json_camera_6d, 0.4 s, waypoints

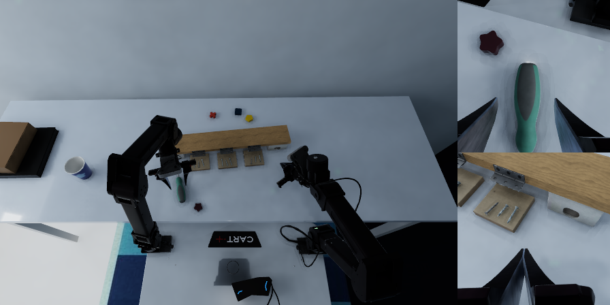R 208 49 944, -47 -28 84, 81 -51 28, 1. L -193 120 927, 15 88 45, -96 24 -13, 54. Camera 933, -1 -49 -87
{"right": {"position": [0.208, 0.049, 0.944], "rotation": [-0.345, -0.813, -0.469, 0.813, -0.509, 0.282], "gripper": 0.001}, "left": {"position": [-0.193, 0.120, 0.927], "rotation": [0.219, 0.415, -0.883, -0.963, 0.235, -0.128], "gripper": 0.054}}

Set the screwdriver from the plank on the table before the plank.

{"done": true}
